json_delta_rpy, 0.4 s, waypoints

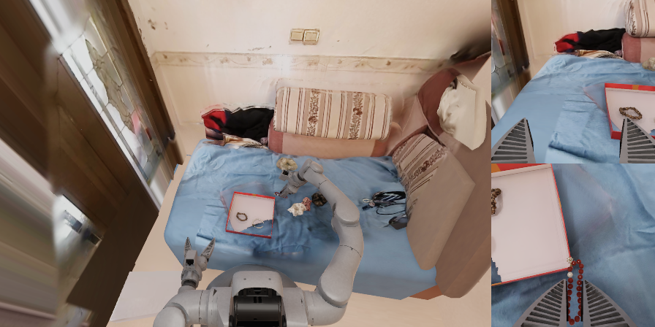R 665 -177 86, 15 34 -93, 93 -36 2, 18. L 335 257 177, 93 0 -38, -1 -100 -1, 119. Camera -119 15 1273, 66 2 -75, 1 -100 -2

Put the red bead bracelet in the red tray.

{"right": {"position": {"x": -23.3, "y": 59.0, "z": 3.5}, "rotation": {"roll": 0.4, "pitch": 0.1, "yaw": -8.8}, "grip": 0.05}}
